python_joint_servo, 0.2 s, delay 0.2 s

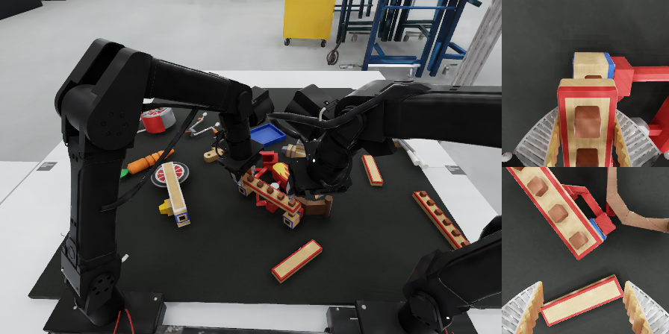R joints 48 74 57 -55 5 33, 195 -95 158, 27 17 -95, 23 -97 -11, 53. L joints -38 113 85 -53 0 -89, 321 40 85, 10 -9 -99, 77 -62 14, 31. Camera -195 -3 566, 75 4 -66, 4 -100 -1
right.servo_j([0.845, 1.284, 0.994, -0.955, 0.082, 0.584])
right.gripper.move(0.053)
left.servo_j([-0.660, 1.979, 1.491, -0.929, 0.006, -1.551])
left.gripper.move(0.031)

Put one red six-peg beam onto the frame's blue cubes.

left.servo_j([-0.663, 1.995, 1.525, -0.922, 0.004, -1.535])
left.gripper.move(0.000)
